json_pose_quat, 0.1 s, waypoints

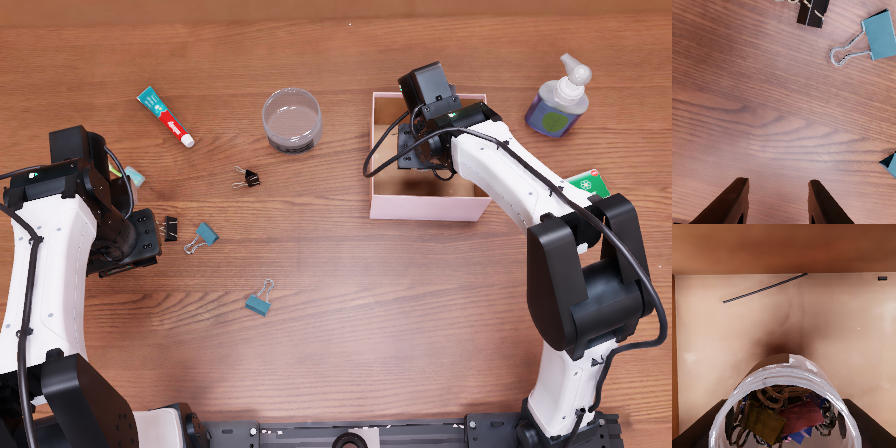R 442 -117 72, 38 -1 -92, -5 -100 -1, 49. L 252 310 132, -2 -1 -100, 26 -96 0, 29. Camera 25 32 908, 33 0 -94, -3 -100 -1
{"right": {"position": [0.442, -0.117, 0.072], "rotation": [0.002, 0.980, -0.023, 0.196], "gripper": 0.049}, "left": {"position": [0.252, 0.310, 0.132], "rotation": [0.003, 0.991, 0.133, -0.008], "gripper": 0.029}}

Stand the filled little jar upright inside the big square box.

{"right": {"position": [0.437, -0.119, 0.040], "rotation": [0.006, 0.984, -0.027, 0.179], "gripper": 0.043}, "left": {"position": [0.251, 0.310, 0.133], "rotation": [0.004, 0.991, 0.135, -0.007], "gripper": 0.028}}
